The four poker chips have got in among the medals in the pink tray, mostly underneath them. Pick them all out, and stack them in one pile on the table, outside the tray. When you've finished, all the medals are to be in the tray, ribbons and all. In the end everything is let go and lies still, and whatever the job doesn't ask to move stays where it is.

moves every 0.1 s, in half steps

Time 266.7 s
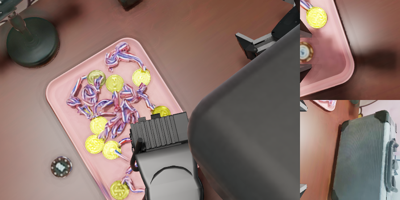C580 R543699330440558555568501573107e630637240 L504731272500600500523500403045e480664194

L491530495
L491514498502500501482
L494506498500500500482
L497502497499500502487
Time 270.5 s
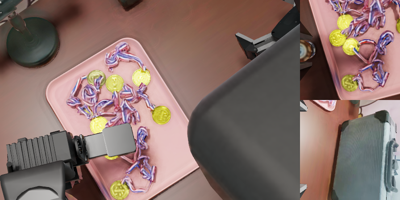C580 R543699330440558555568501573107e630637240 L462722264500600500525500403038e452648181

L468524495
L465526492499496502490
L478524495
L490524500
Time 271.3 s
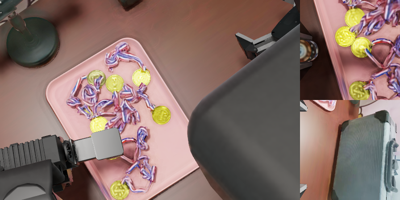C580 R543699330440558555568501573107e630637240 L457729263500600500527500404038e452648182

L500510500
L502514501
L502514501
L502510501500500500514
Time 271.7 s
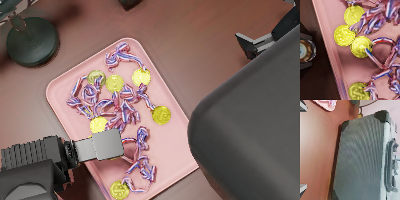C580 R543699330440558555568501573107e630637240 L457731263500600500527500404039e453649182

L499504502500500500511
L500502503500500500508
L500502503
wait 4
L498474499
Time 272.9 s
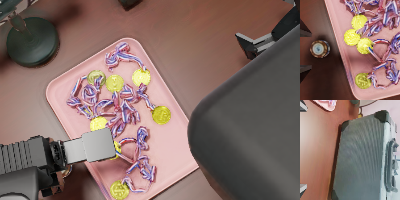C580 R543699330440558555568501573107e630637240 L454717261500600500527500404047e448643178

L469438477
L481466485
L492488494
hold
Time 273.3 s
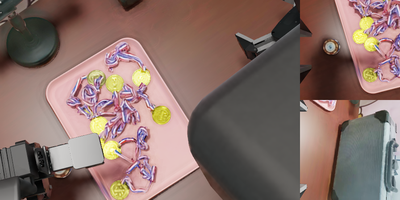C580 R543699330440558555568501573107e630637240 L451711258500600500527500404047e445639175

hold
hold
hold
hold
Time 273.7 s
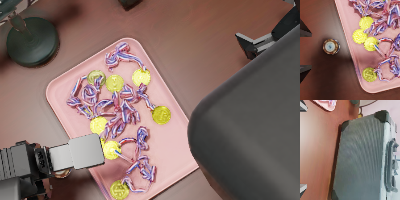C580 R543699330440558555568501573107e630637240 L451711258500600500527500404047e445639175

hold
hold
hold
hold
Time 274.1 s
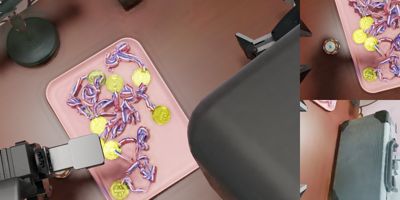C580 R543699330440558555568501573107e630637240 L451711258500600500527500404047e445639175

hold
hold
hold
hold
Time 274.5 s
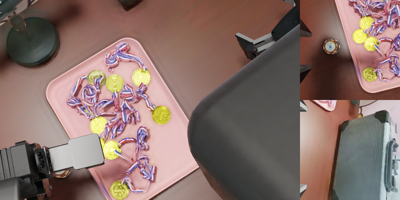C580 R543699330440558555568501573107e630637240 L451711258500600500527500404047e445639175

done
